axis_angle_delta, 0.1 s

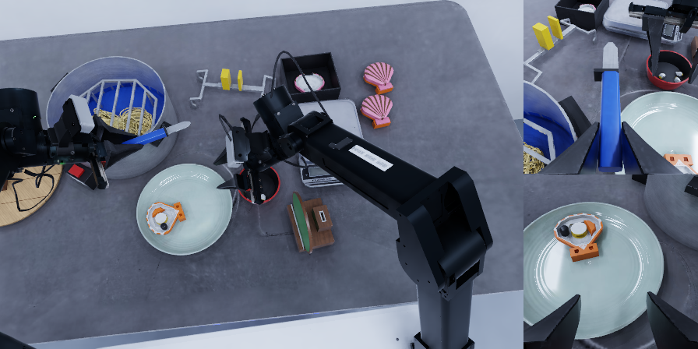R 364 41 88, -5 79 -62, 100 5 -2, 50. L 411 192 162, 28 -79 -55, -94 -34 0, 15. Camera 60 -22 763, 40 -2 -92, -10 -100 -2

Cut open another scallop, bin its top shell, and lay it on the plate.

right position: 3.4 -6.4 0.8; rotation: -0.04 -0.01 -1.00 16.0; gripper: 5.1
left position: 0.0 0.0 0.0; gripper: 0.0
